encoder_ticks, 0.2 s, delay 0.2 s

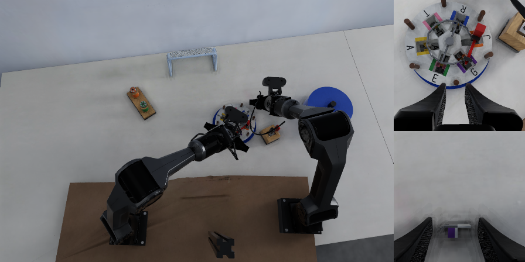R joints 9 119 -57 -72 9 87, 430 -258 18, 50 -7 -87, -14 -99 0, 54. L joints -50 113 -78 13 39 -30, 276 -80 82, 31 -23 -92, -60 -80 0, 24. Camera -11 44 991, 33 -1 -95, -7 -100 -1
2156,3397,1397,1232,2146,3038,54,1476,3334,1157,2201,2492,1711,24

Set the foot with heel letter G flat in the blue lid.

2156,3396,1400,1224,2145,3047,30,1476,3334,1157,2201,2492,1711,24
